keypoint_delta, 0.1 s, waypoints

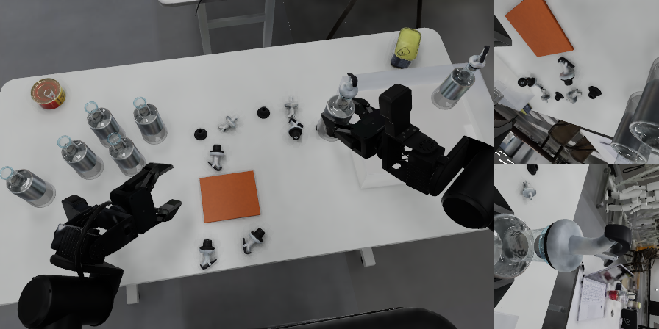R 185 704 398, -54 42 73, 80 1 59, 58. L -149 732 248, 55 53 64, -13 -70 70, 74. Camera 879, 0 93 37, 100 0 0

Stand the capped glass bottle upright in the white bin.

R577498544587501564532500496 L492495500501512497418533519
